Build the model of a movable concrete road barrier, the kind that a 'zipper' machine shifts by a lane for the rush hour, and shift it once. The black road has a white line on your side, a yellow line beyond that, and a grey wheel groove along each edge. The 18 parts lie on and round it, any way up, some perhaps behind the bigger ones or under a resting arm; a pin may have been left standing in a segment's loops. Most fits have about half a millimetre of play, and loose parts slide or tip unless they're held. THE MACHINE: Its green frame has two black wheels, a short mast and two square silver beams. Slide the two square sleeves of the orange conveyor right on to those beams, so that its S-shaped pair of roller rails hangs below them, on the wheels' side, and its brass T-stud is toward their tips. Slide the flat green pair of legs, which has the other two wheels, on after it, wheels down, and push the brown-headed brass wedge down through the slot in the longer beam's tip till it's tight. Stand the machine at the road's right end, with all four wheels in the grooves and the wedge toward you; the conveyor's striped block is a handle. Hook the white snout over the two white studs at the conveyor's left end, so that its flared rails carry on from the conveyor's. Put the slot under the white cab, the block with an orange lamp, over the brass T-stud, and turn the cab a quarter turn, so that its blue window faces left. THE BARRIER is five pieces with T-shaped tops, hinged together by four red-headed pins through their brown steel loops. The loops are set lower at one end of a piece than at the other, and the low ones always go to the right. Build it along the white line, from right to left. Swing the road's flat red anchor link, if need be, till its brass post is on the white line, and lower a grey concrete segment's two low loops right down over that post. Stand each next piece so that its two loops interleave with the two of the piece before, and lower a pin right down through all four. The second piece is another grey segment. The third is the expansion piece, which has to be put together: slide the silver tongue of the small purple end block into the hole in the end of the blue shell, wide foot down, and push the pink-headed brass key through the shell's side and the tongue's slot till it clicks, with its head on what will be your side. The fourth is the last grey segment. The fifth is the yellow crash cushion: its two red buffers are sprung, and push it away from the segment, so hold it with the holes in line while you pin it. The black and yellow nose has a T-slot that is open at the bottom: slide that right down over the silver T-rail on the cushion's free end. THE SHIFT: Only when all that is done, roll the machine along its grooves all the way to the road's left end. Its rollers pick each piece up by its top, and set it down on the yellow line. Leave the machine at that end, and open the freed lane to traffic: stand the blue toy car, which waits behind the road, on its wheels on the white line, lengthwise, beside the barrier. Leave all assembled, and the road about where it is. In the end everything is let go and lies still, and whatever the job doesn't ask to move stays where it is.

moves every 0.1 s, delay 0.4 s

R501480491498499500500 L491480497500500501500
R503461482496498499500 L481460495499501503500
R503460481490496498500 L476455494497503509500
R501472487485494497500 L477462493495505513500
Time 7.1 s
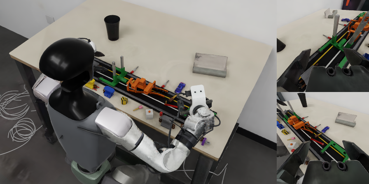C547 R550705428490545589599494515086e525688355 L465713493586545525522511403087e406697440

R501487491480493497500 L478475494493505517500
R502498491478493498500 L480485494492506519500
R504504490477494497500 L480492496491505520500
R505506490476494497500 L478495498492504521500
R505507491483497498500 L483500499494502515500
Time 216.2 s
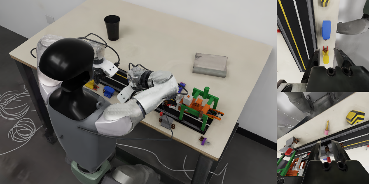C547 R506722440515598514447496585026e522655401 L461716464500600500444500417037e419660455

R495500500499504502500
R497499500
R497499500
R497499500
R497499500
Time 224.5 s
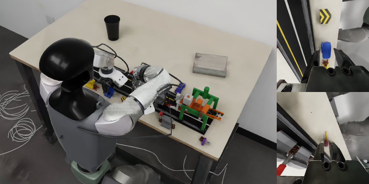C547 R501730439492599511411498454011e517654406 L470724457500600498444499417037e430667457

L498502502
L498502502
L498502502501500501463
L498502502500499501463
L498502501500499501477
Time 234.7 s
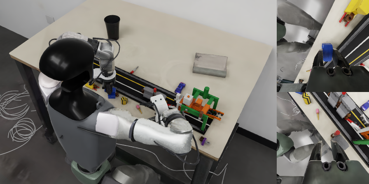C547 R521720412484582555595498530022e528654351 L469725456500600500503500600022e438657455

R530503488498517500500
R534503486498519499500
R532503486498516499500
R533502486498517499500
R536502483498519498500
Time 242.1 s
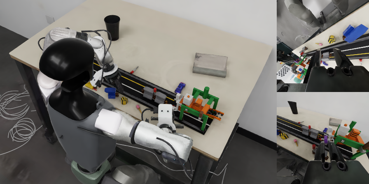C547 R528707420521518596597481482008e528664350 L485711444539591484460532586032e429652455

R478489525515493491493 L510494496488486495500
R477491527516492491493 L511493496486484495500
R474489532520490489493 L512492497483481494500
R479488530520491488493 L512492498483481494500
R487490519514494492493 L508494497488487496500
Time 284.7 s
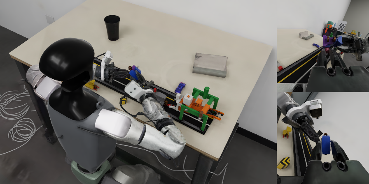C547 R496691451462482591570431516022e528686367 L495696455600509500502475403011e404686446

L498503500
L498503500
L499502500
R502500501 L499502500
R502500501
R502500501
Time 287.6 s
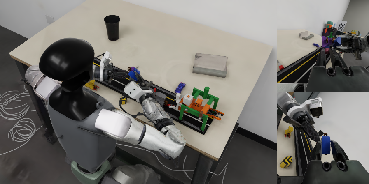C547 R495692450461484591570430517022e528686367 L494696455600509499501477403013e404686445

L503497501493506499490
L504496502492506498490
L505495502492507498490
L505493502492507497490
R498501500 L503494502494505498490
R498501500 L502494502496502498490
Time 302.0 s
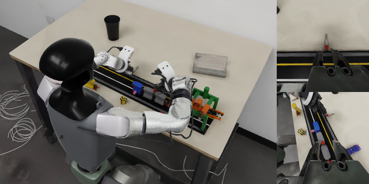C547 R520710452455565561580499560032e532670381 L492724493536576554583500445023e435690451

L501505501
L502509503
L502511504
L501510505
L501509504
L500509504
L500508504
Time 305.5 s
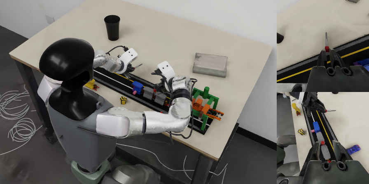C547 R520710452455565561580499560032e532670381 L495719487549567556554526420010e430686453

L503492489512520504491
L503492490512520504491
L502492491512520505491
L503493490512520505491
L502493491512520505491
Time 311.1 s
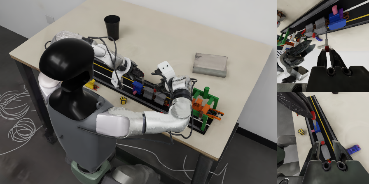C547 R520710452455565561580499560032e532670381 L506702457565570529453507588010e435656455

L498501504
L499500503
L499500504
L499500504
L499500503
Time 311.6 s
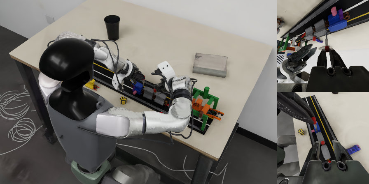C547 R520710452455565561580499560032e532670381 L507704457564571530456501590010e437656455

hold
hold
hold
hold
L500503500
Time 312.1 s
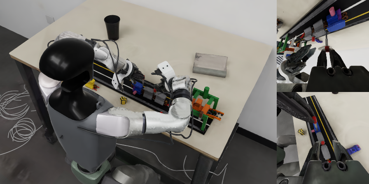C547 R520710452455565561580499560032e532670381 L507704458563571532455500590010e437657455

L500507500500500499491
L500508500
L500509498
L500509498
L500511497
L500510497
L500507497
L500504497
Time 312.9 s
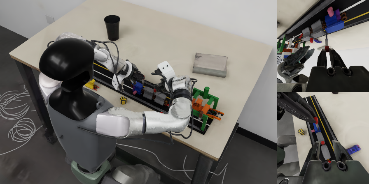C547 R520710452455565561580499560032e532670381 L507706459564569533454500589010e437658455

L500503497
L500503497
L500502497
L500501498
hold
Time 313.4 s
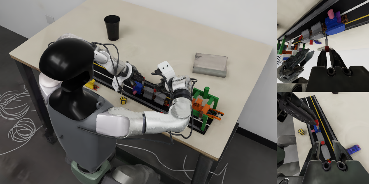C547 R520710452455565561580499560032e532670381 L507708459564569533455500589010e437659456

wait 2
L499502499
L499504498
L499505499
L500505500
L500505501
L500505501
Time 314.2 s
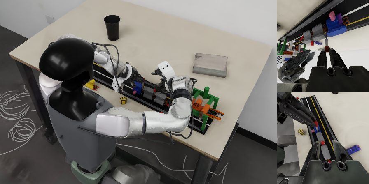C547 R520710452455565561580499560032e532670381 L506709458564570531455501590010e437660456

L500504501
hold
hold
hold
hold
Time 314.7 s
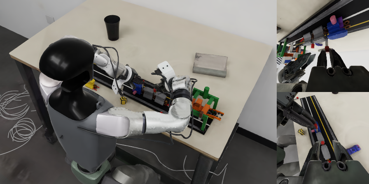C547 R520710452455565561580499560032e532670381 L506712457564570532455501589010e437661456

L500503500
L499506500
L499508500
L500508501501499499491
L501505501
L501504501
L500505501
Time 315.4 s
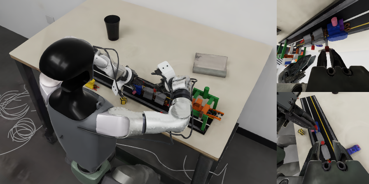C547 R520710452455565561580499560032e532670381 L506714457564570531455501590010e437662456

L500504501
L500501502
hold
hold
hold
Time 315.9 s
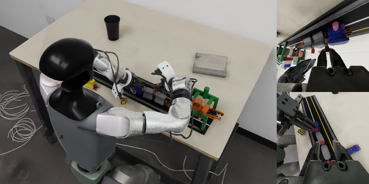C547 R520710452455565561580499560032e532670381 L506716457565569532455501589010e438664456

R501501491496494495500 L501500502
R501501483491489490500 L502500502500500499491
R503502470488485487500 L501500502500501500514
R504505462487484487500 L500500500500501500512
R505507457488485487500 L500500500500500500509
R503506457489485488500
R502505465492488491500
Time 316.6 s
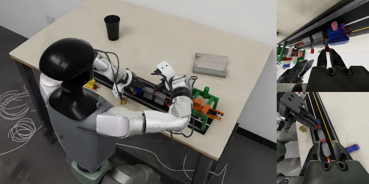C547 R521709447455572552573497568032e532667379 L507716457565569532455501589012e438664456

R502506466493488492494 L497490498499499499500
R503507463493488492494 L493481497498499500500
R504508459492488491500 L491475495496498500500
R501507473494491494500 L494483493490495501517
R499505488497495498500 L495491492484490501517
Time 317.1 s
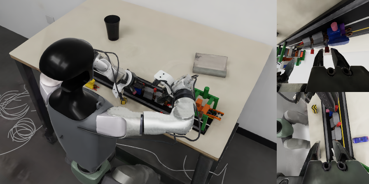C547 R523711430459585533559498581031e533662372 L506716458565569533455500589021e437664456

R499504496 L497495493480487501510
R500503498 L497495495480485500500
R501503498 L498496496480485500500
R501503498 L498496496479485500500
R501503498 L497496496479485501500
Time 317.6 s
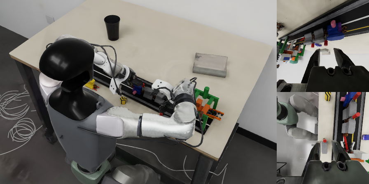C547 R524712421462590523549498587027e533659367 L503710456561574528447512584037e434660456

L497496495479484501500
L497496494479484501500
L497496494479484500500
L497496494479485500500
L497495493479485500500
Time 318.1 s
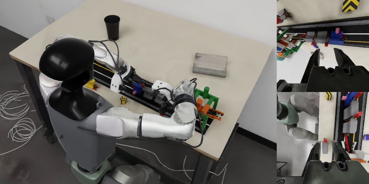C547 R524713420462590522549499587027e533659367 L502709455554582519430531564037e434660456

L497494493479485500500
L497494493479484500500
L498494492479484501500
L498494492479484501500
L498493491479485500500e496508501
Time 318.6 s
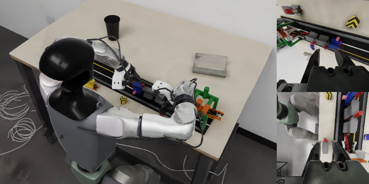C547 R524713420462590522549499587027e533659367 L500708452550587507418544537037e432662456

L498493491479485500500e494509501
L499492491479485500500
L499491490479486500500
L498492490479485500500
L498492489479485500500
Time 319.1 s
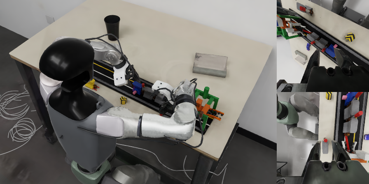C547 R524713420462590522549499587027e533659367 L499707450548588493412548503037e431664457

L498492488479486501500
L499492488479486500500
L499492489480486500500
L499493489480485500500
L499492489480485500500
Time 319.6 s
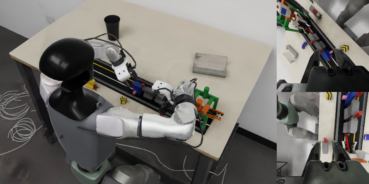C547 R524713420462590522549499587027e533659367 L498705448549585480415542469037e428666457

L499493489479485500500
L500493489480485500500
L500493490480485500500
L500492490480485499500
L499493491480485499500
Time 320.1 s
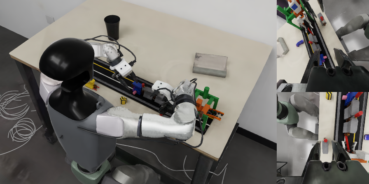C547 R524713420462590522549499587027e533659367 L497704444554578469425528440037e426668457

L499493491481485499500
L500493492482484499500
L500494494488490499500
L500494495493496499500
L501495497497500498500
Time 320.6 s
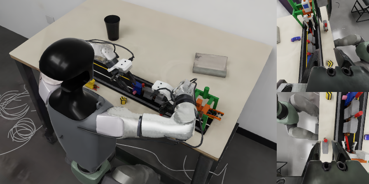C547 R524713420462590522549499587027e533659367 L496703442562569462442508419037e423670456

L501496497
L501496497
L501496498
L500497498
L500498498
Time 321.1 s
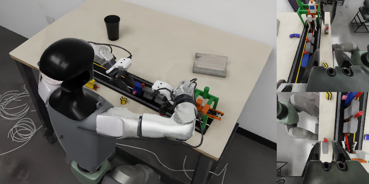C547 R524713420462590522549499587027e533659367 L496702441565565461449500414037e421672456

hold
hold
hold
hold
R499505501
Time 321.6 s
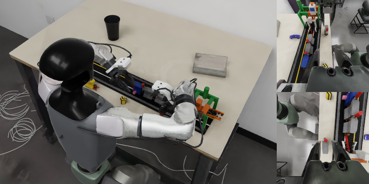C547 R524713420462590522549499587027e533660367 L496701440566564461449499414037e421672456

R498509501
R498511501
R500510501
R500509501
R500508501
R499508501
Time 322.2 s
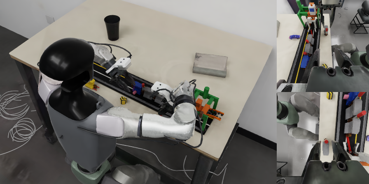C547 R523715420461590522549500587027e533661367 L496701440566564460449499414037e421672456

R499507501
R500505501
R501502501
hold
hold
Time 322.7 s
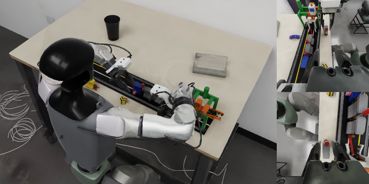C547 R522719421461590522549500587027e533662368 L496701440566564460449499414037e421672456

R501500500500500499473
R501500500500500499473
R500500500500500500486
R501500500500500500491
R500500500500500500491
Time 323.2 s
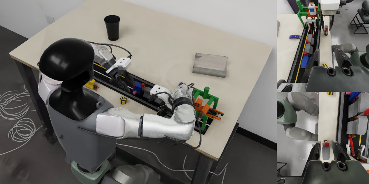C547 R522719421462590522549500587014e533663368 L496701440566564460449499414037e421672456

R500500500500500500491
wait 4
R500495500
R500490500
R501486501
R500484501
R499483501
R499482501
R499477501
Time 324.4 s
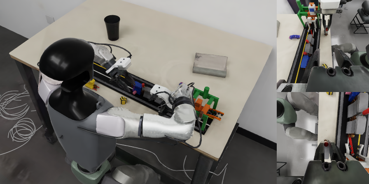C547 R523718421463590521549500587010e533662368 L496701440566564460449499414037e421672456

R499473502
R499480502
R499489501
R499496501
R499496501
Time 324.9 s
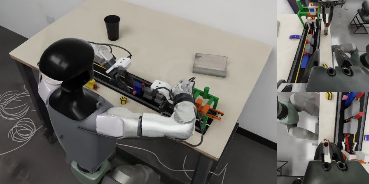C547 R523710421463590521549499587010e533659367 L496701440566564460449499414037e421672456

R499496502
R499496502
R499497501
R499498501
hold
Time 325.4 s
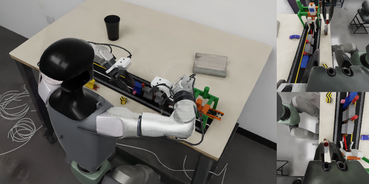C547 R523708421462590521549500587010e533657367 L496701440566564460449499414037e421672456

hold
hold
hold
R495494513500503500491
R490488526500506500491
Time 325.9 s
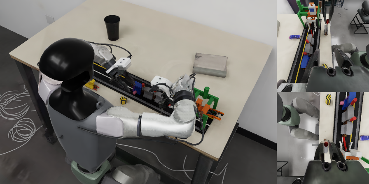C547 R523707421462590522549499587010e533657369 L496701440566564460449499414037e421672456

R487486532499508500491
R488488532498510500491
R488489533498510500491
R488490533498510500491
R488491534498511500491
R487493536498511500491
R488494535498511500491
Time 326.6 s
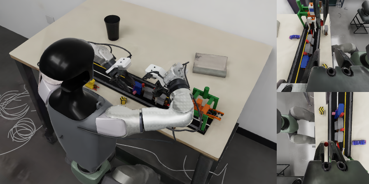C547 R516702434464590525556500583010e532656379 L496701440566564460449499414037e421672456

R489495536499512499491
R489496537500512499491
R489498536500511500491
R492502537501512499491 L506509493501501499500
R495506539502513498491 L512519487502502498500
